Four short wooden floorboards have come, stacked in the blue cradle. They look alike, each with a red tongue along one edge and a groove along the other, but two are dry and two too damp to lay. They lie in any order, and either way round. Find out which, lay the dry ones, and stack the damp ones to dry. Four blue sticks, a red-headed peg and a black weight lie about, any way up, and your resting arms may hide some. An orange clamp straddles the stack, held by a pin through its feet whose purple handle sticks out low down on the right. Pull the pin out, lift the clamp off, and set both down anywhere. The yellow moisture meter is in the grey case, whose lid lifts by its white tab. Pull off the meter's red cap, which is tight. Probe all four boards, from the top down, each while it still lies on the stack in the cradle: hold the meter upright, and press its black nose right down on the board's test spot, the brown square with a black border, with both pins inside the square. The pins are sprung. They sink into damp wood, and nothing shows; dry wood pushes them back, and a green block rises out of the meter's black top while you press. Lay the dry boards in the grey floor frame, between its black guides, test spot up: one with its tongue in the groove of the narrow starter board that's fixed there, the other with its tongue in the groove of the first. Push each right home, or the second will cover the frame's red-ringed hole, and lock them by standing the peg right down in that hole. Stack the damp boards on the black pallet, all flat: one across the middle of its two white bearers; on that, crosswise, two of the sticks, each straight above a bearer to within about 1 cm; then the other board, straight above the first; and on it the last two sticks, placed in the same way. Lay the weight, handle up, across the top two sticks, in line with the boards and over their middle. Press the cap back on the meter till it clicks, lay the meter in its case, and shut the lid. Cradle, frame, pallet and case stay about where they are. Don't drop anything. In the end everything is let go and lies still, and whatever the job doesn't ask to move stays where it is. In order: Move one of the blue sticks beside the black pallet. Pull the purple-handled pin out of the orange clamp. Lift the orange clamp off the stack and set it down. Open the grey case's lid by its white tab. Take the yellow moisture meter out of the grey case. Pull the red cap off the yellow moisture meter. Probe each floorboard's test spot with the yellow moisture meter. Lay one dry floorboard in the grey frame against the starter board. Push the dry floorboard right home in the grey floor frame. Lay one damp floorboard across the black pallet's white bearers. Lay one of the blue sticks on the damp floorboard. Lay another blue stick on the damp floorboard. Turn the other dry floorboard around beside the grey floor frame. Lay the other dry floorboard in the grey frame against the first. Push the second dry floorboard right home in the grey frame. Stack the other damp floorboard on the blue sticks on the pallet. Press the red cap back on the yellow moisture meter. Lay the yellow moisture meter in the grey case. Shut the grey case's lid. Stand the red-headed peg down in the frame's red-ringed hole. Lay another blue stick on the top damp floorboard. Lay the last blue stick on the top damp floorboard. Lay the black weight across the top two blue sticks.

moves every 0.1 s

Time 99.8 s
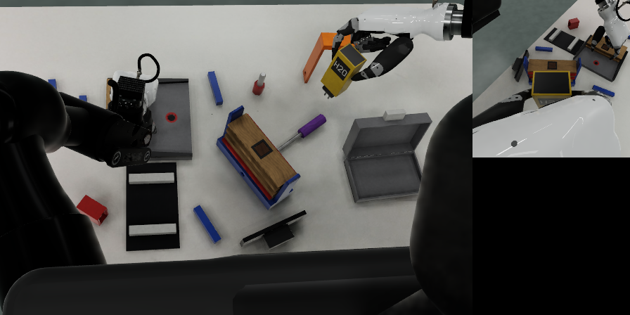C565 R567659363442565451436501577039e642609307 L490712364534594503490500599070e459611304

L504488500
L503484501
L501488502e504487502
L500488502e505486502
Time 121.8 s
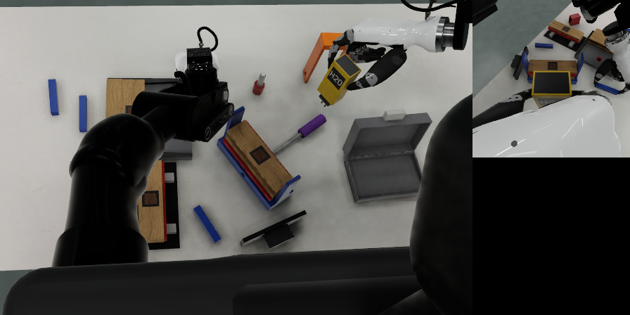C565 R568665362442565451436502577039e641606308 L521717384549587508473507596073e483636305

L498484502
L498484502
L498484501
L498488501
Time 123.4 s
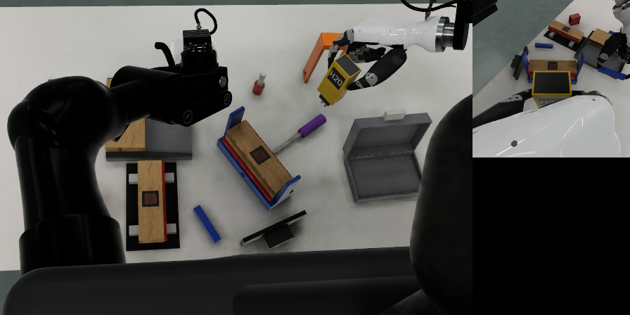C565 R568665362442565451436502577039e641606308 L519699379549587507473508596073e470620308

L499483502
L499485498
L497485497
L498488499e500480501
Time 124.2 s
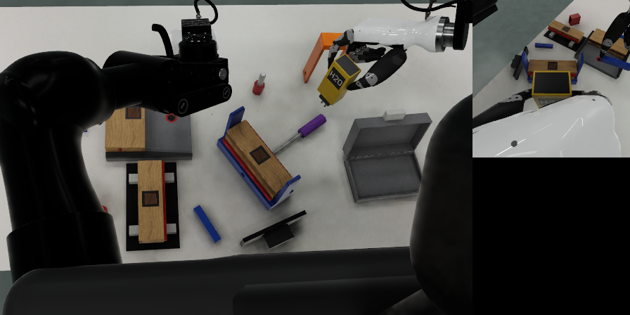C565 R568665362442565451436502577039e641606308 L518688376549587508473506596073e468607308

L498488499e503479499
L498487497e505474499
L503484502
L502492502
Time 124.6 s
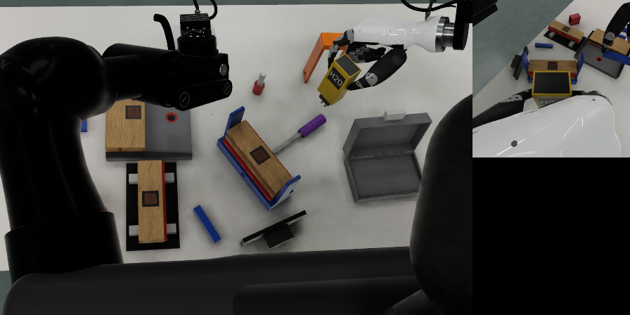C565 R568665362442565451436502577039e641606308 L517685375549587508473506596073e469601308

hold
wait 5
L500500501501501500490e499500500
L499498504503503500490e498499499
L499495507506507500490e496497498
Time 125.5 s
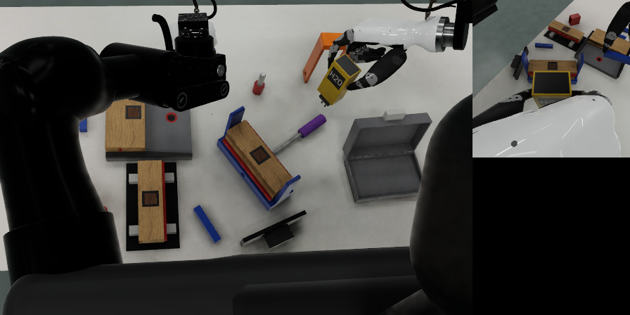C565 R568665362442565451436502577039e641606308 L517684376549587509477503597073e468601307

L499492509509511501490e495495497
L500490509511515502490e494494497
L502489506511518502490e493493496
L503489501511521503490e492491495
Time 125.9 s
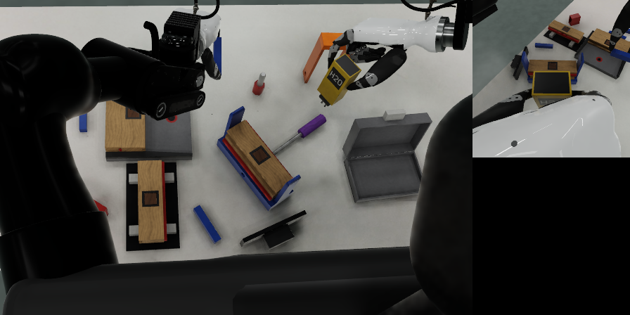C565 R568665362442565451436502577039e641606308 L518680379549587510501488599073e466598306

L503491494511524504490e491491495
L504495485509527504490e491490494
L502499475507530505490e490490493
L500503464505531505490e490490492
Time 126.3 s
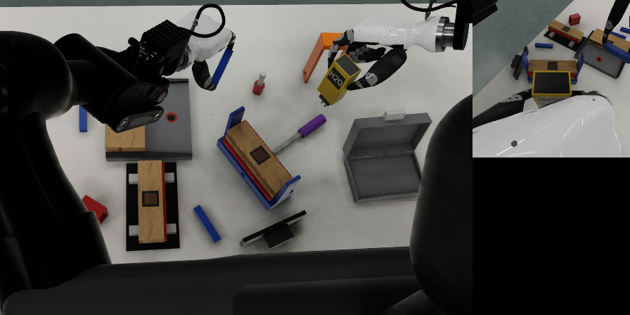C565 R568665362442565451436502577039e641606308 L519680370545589501543478588073e462594304

L495507454501532506490e490490492
L490510446498533507490e490490492
L484512441497531506490e490491491
L479513436494530506490e490492492
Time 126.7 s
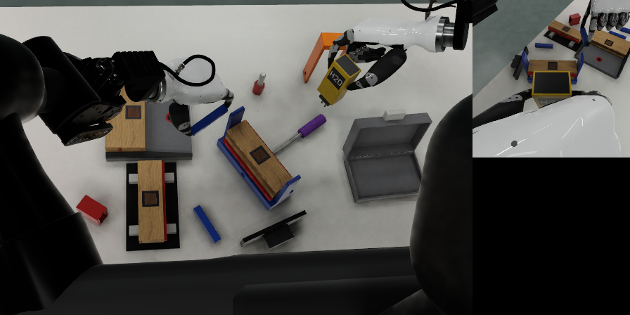C565 R568665362442565451436502577039e641606308 L513686345531593478581487557073e458590300

L475511434492529506490e491492492
L471509436492526506490e492492492
L470506440491523505490e493493493
L471503448491520504490e494495494
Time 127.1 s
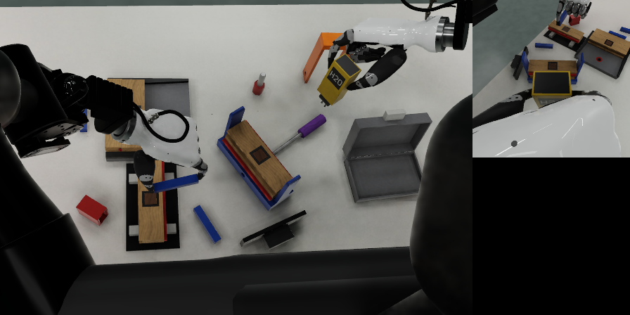C565 R568665362442565451436502577039e641606308 L500690318511590458597500524073e455587298

L474501458493516503490e495496495
L481500469495511502490e496497496
L489500482497506501490e498498498
L496500493499503501490e499500499
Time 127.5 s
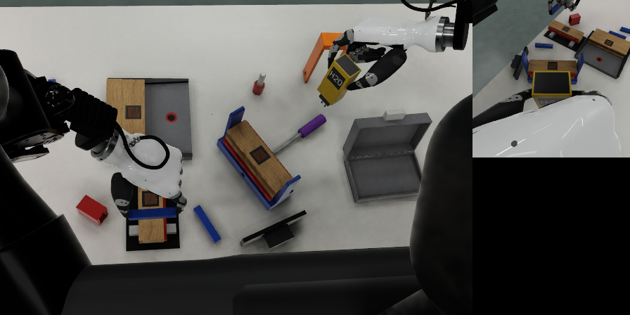C565 R568665362442565451436502577039e641606308 L493690307502587451599504511073e454586296

hold
hold
hold
hold
L500505500
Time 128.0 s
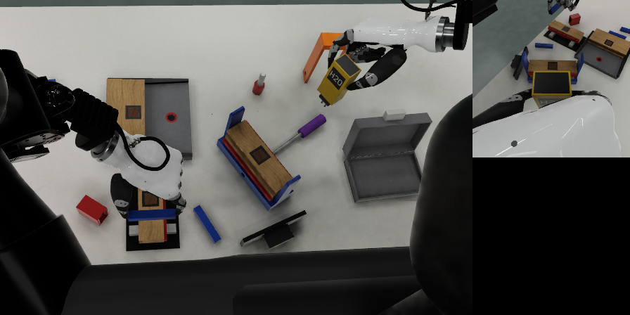C565 R568665362442565451436502577039e641606308 L493690307501587451599504510073e453587296

L500510501
L500514500e491516501
L500515499e489518499
L496516499498498501490
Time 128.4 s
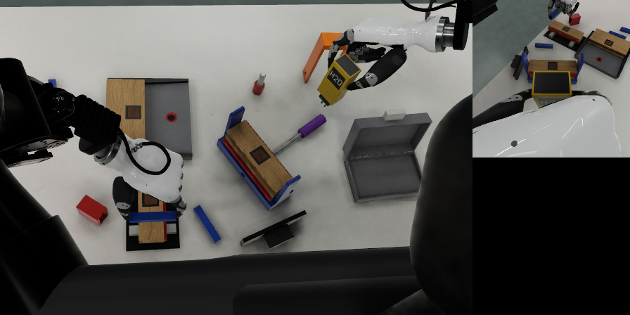C565 R568665362442565451436502577039e641606308 L493695307501587451599505509073e451592297

L498515500
L501515499
L501515499e494517501
L501515499e492518499
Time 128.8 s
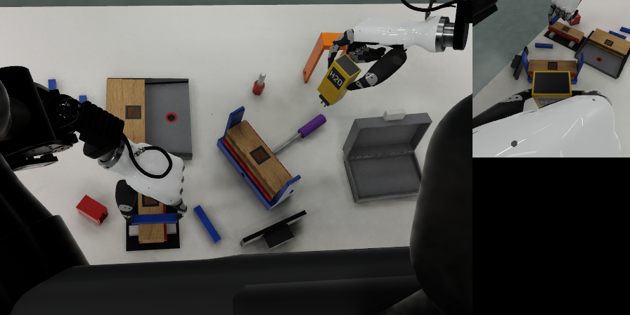C565 R568665362442565451436502577039e641606308 L494701308500587451599505509073e450597298

L497515498
L499513498498500501490
L500509499
L501506499e496509498
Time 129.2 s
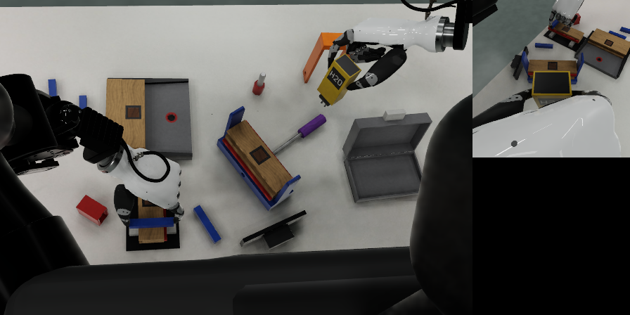C565 R568665362442565451436502577039e641606308 L493705307499587450599506509073e450601299

L501505499e494508497
L497505498499499500525
L499502499500499500525
L500501500500500500520
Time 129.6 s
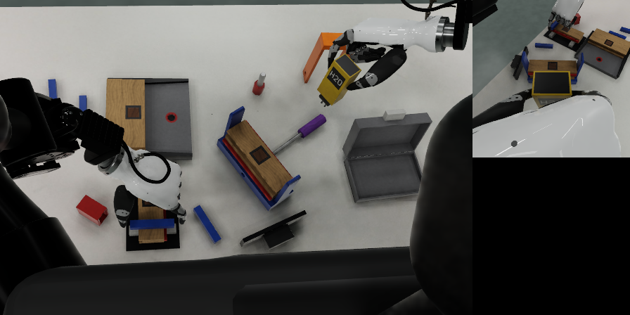C565 R568665362442565451436502577039e641606308 L493706307500586450599506510087e449603298

hold
hold
hold
hold
L501496500
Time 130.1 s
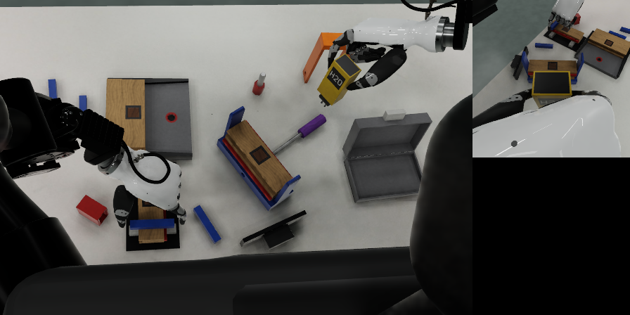C565 R568665362442565451436502577039e641606308 L493706307499586450599506509089e449603298

L500491500
L500487500
L499485501
L498486501
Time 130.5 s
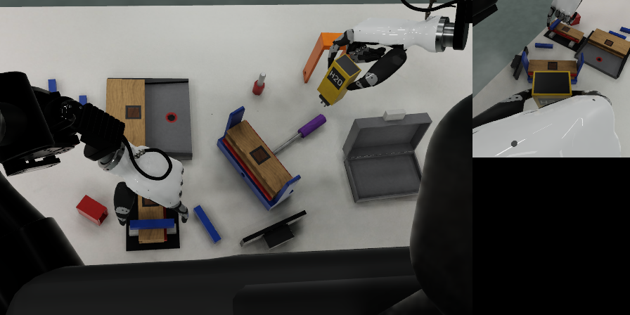C565 R568665362442565451436502577039e641606308 L493701307500586449599506509089e448599297

L498488501
L498489501
L499494501
L499498501
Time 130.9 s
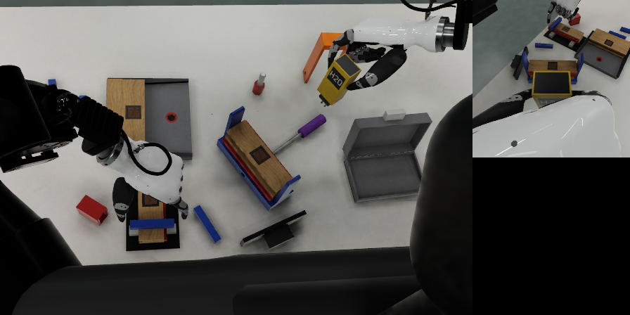C565 R568665362442565451436502577039e641606308 L493698307500586450599506509089e447597295

hold
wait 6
L501500502501498500500e499500499
L503501511502493500500e500500500
L506502523503487499500e502501502
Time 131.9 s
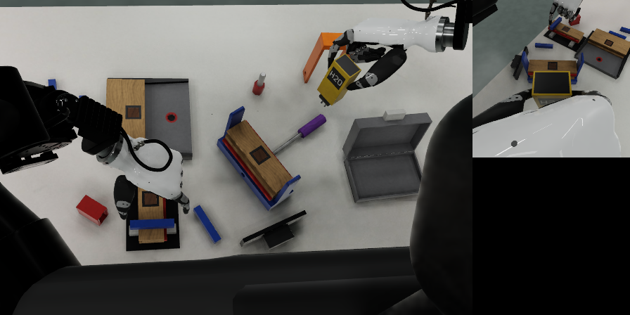C565 R568665362442565451436502577039e641606308 L494698311504587451598505517089e447596295

L507503535505481500500e503501503
L506504544506477501500e504502504
L501505551507473501500e505502504
L493506555507469502500e505503505
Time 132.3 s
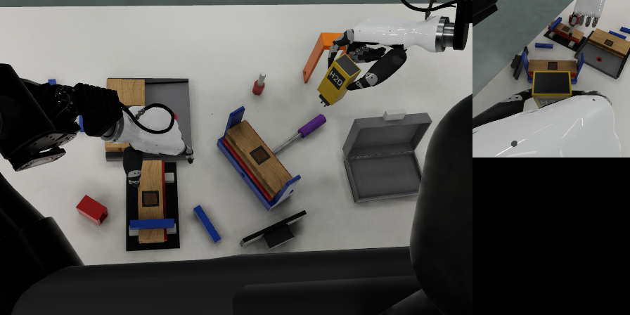C565 R568665362442565451436502577039e641606308 L496699331520591465584502553089e448597296

L484506555507467504500e506502505
L475505554506466505500e506502505
L467505549505466506500e506503505
L459506542505466507500e506503505
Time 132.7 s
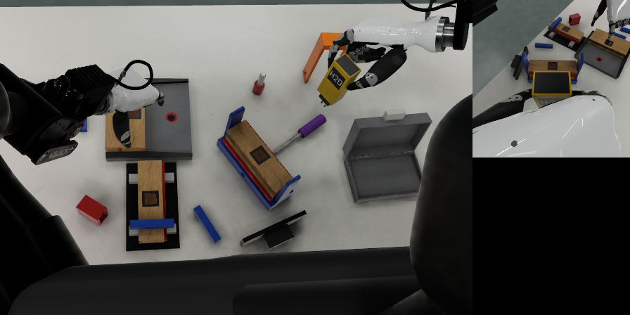C565 R568665362442565451436502577039e641606308 L484701354526595486546500589089e450598298

L455506532504468508500e506503505
L455505523502470508500e506502505
L457504515501473508500e506502504
L462503508500477507500e505502504
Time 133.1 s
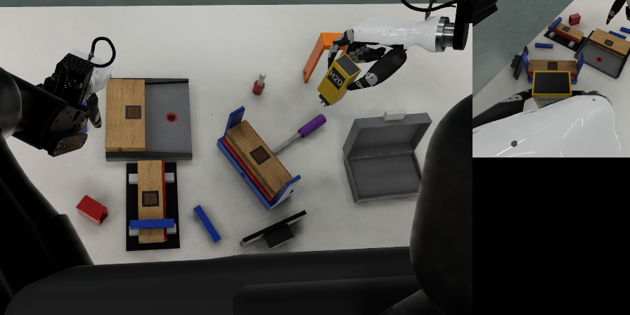C565 R568665362442565451436502577039e641606308 L464703363518598499503500600089e452599300

L468502502500481506500e504502503
L477501500500487505500e503501502
L488501499500493503500e502501502
L496501500e501501501
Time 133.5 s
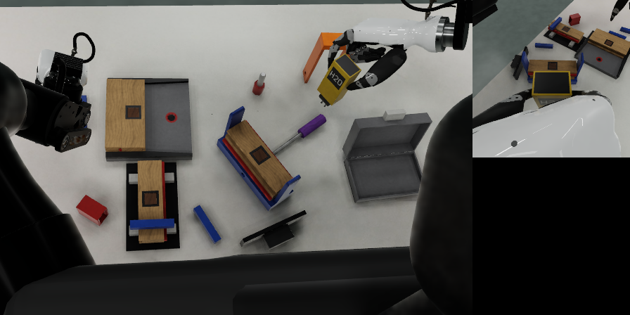C565 R568665362442565451436502577039e641606308 L455703364513599502485500599089e453599300

hold
hold
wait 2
L501506501
L501511501
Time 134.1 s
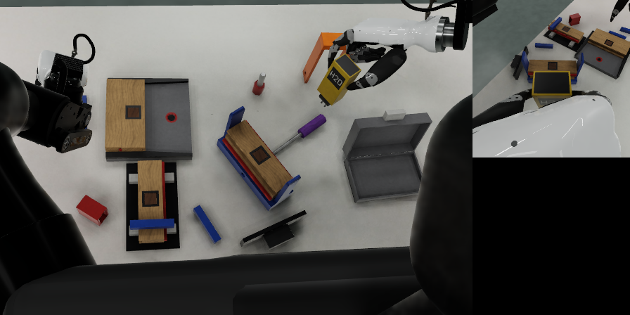C565 R568665362442565451436502577039e641606308 L455704364512599502485500599089e454600301

L501514500
L501515500
L501516500
L502511499
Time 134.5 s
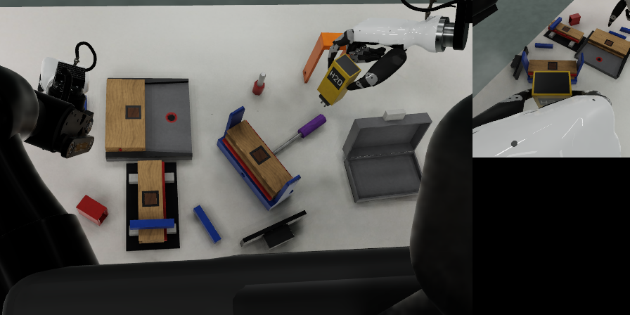C565 R568665362442565451436502577039e641606308 L455710364512599502485500599089e455605302

L502510499
L501512501
L501516499
L502511499
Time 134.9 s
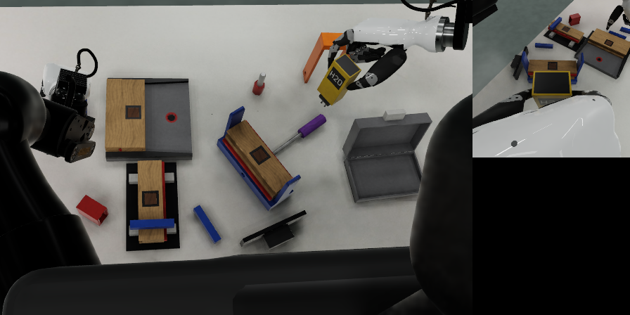C565 R568665362442565451436502577039e641606308 L455715364512599502485500599089e455609303

L502508499
L502508500
L501506499499501500460
L502503499499501499460
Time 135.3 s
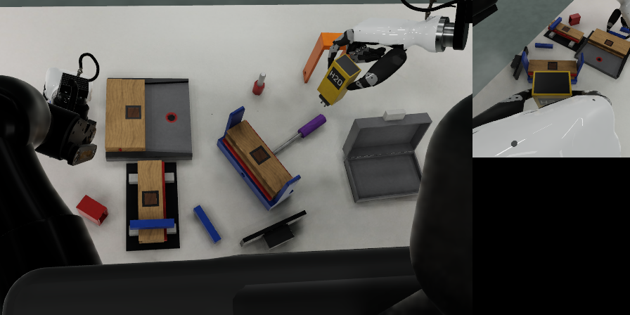C565 R568665362442565451436502577039e641606308 L455717364512599502486500599073e456611303

L501500501500500500460
L500500500500500500460
L501500500500500500460
L500496500
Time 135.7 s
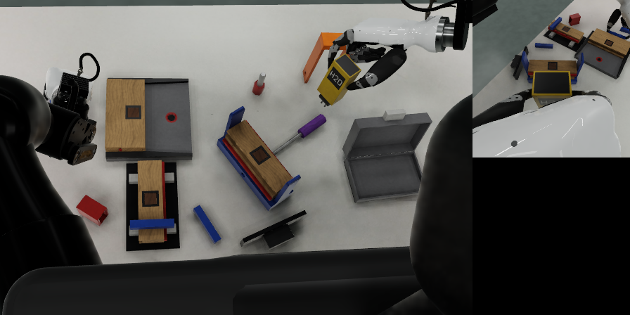C565 R568665362442565451436502577039e641606308 L456717364512599501486500599073e456611303

L500491500
L499486501
L498485501
L497486501
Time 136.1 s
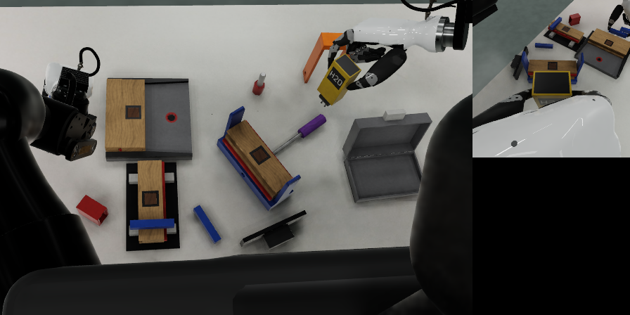C565 R568665362442565451436502577039e641606308 L456713364513599501486501599073e455607303

L497485501
L498484501
L498485501
L498487501
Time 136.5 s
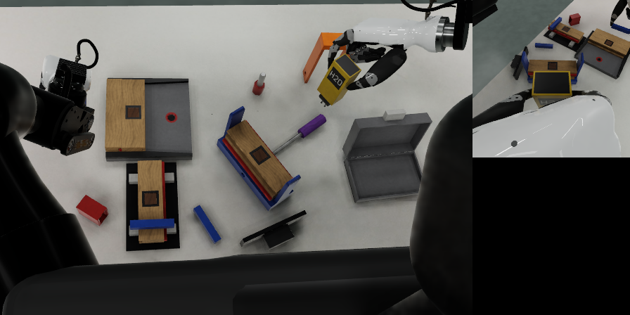C565 R568665362442565451436502577039e641606308 L456707364513599501486501599073e454602302

L498488501
L498492501
L497496500
L497499499
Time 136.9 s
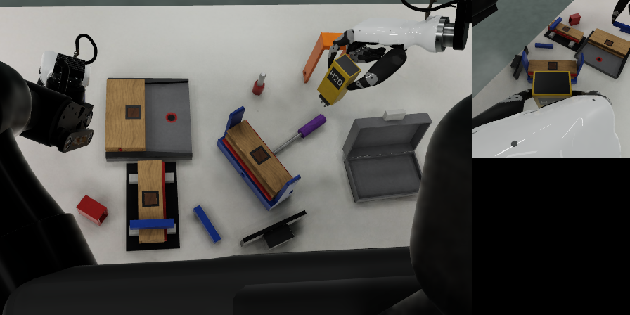C565 R568665362442565451436502577039e641606308 L456705364513599502486500599073e454600301

L498500500
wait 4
L501500500500501500490e499500499
L507499502501505499490e498501499
L516498504502509497490e496501498
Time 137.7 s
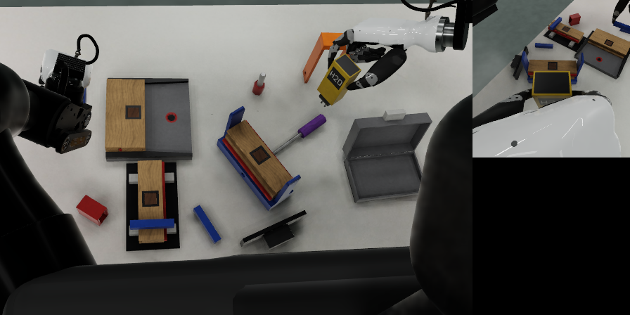C565 R568665362442565451436502577039e641606308 L458704365513599502491499600073e453600301

L524498505503513495490e495502497
L529497504503517495490e493503496
L533496501503521495490e492504495
L536495498503524495490e491504495
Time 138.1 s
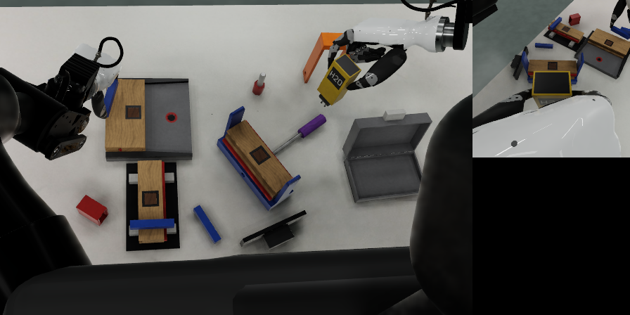C565 R568665362442565451436502577039e641606308 L469703366519598502515495599073e451601299

L538494493503526495490e491504494
L537494488503527495490e490504493
L535494482503529497490e490505493
L531495476503530498490e490504492
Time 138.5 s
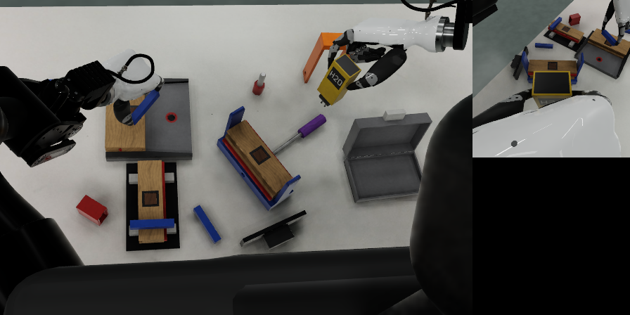C565 R568665362442565451436502577039e641606308 L487700360524597497560488579073e447603297

L526496471502529499490e490504492
L519498468502529501490e490504491
L513499467502528502490e490504491
L506502467501526503490e491504492
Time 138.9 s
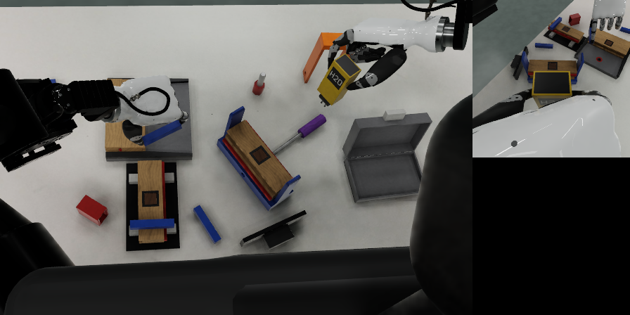C565 R568665362442565451436502577039e641606308 L495699346518598490588488546073e443605293

L500503468500524504490e492503493
L495504472500521505490e493503493
L493504477501518505490e494502494
L492504481501514504490e495502495
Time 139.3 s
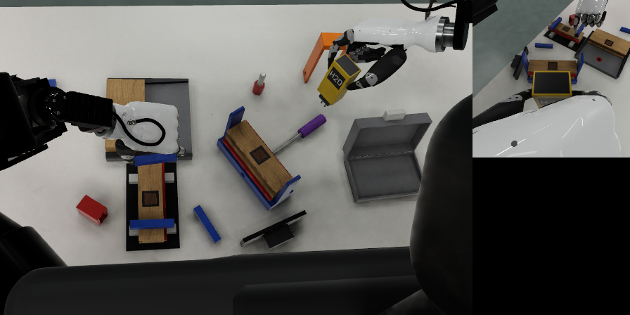C565 R568665362442565451436502577039e641606308 L493701335508599487598495519073e441606291

L494502486500510503490e496501496
L496501492500506502490e498501498
L499500497e499501499
L501499499
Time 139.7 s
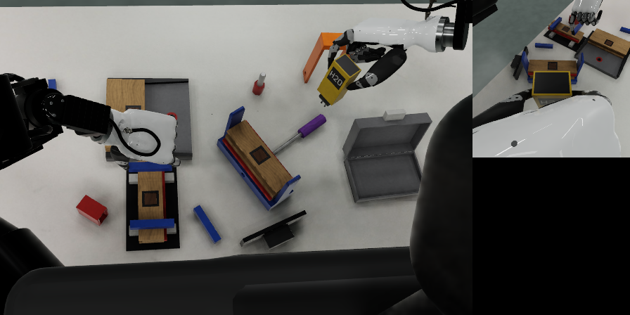C565 R568665362442565451436502577039e641606308 L490701332503599487600498509073e440606290

hold
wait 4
L500503500499500500490
L500507500
L501510501499500501490
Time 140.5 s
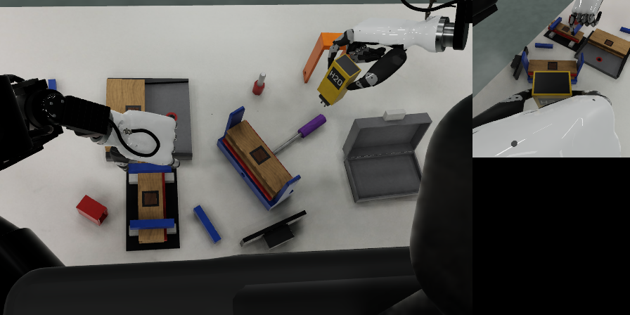C565 R568665362442565451436502577039e641606308 L490702332503599486600498509073e440607290

L502511500
L501508500
L501506500
L500505500
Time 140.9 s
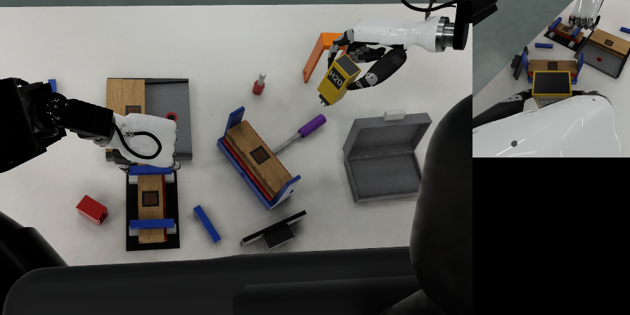C565 R568665362442565451436502577039e641606308 L491705332502599486600499509073e441609292

L501503500499500500525
L501501500499500500525
L501501500500500500517
hold
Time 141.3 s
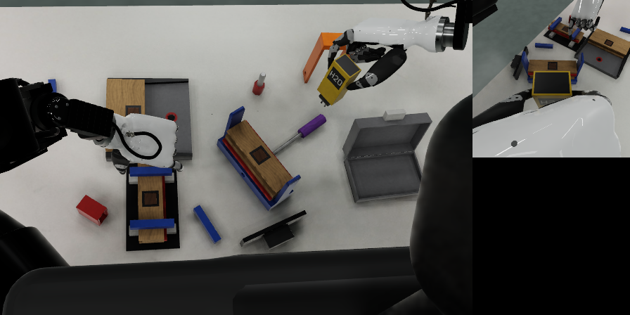C565 R568665362442565451436502577039e641606308 L491706332502599485600499509088e441609292

hold
hold
hold
L500496500
L500491500
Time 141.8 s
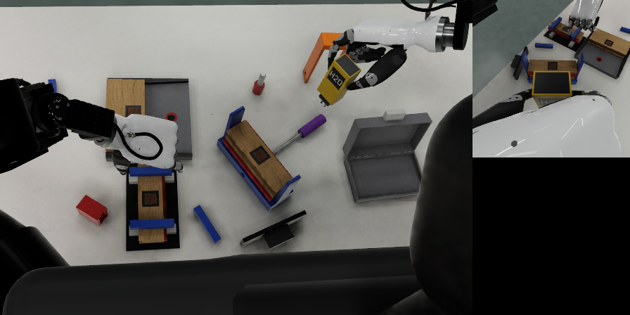C565 R568665362442565451436502577039e641606308 L491706331502599485600499509089e441609292

L499486501
L499484502
L499486502
L499487502
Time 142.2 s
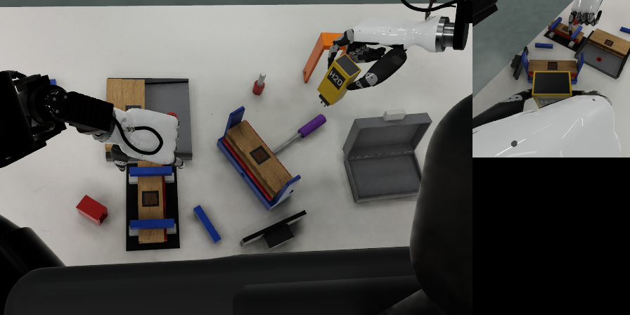C565 R568665362442565451436502577039e641606308 L491701331502599485600499509089e440605291

L499487502
L499491502
L499496502
hold
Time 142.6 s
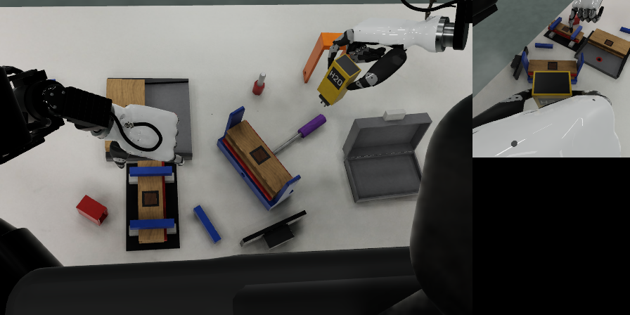C565 R568665362442565451436502577039e640606308 L491698332502599485600499509089e440604290

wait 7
R492502497501499500490e498499501
R473508488502498500490e494499504
R452515472503497500490e489498507
R442519458501497501490e486497508
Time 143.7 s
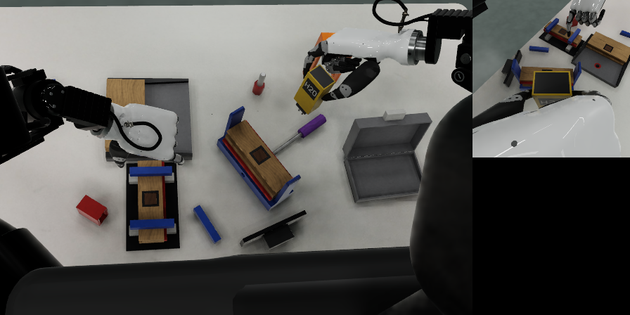C565 R555669356442566453436499577039e638605310 L491698332502599485600499509089e439604290

R447519450498498501490e485497509
R460516453497500499490e487498507
R477510466497501499490e492498504
R491504485e496499502
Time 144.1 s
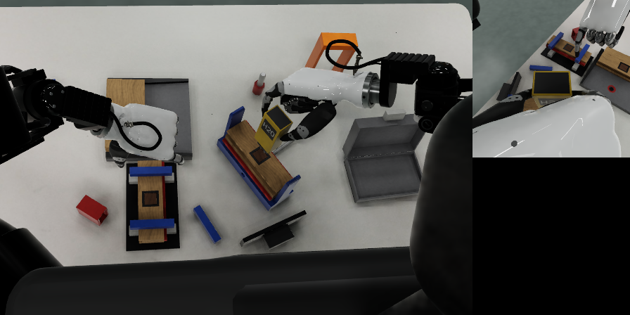C565 R541675341442565451436501577039e634604312 L491698332502599485600499509089e439604290

R499501497
hold
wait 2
R500507500
R500513499500499500490
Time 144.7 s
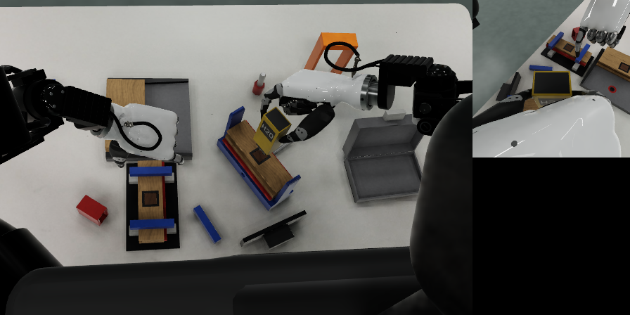C565 R540675341441565451437501577039e633604312 L491698332502599485600499509089e439604290

R500512498
R500509499
R500509500
R500510500
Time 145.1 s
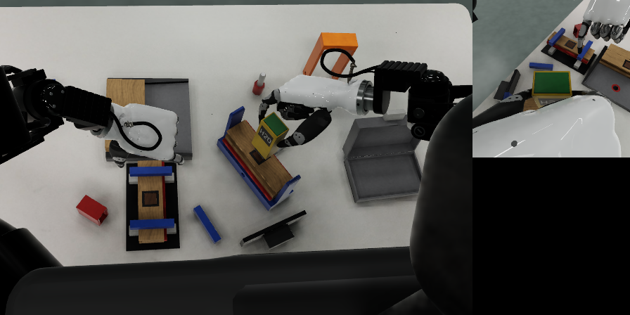C565 R540680340442565450436501577039e632607313 L491698332502599485600499509089e439604290

R500509499
R500508499
R501508499
R501508499
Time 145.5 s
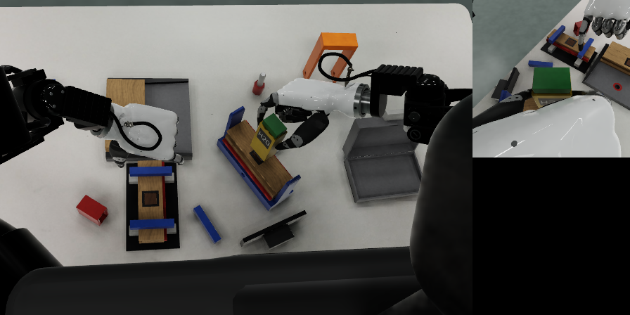C565 R540682340442565451436501577039e632608313 L491698332502599485600499509089e439604290

R501506499
R500504499
R500503499
R501502499
R501502499
R501502499
R501502499
R501502499
R501502499
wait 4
R501496500
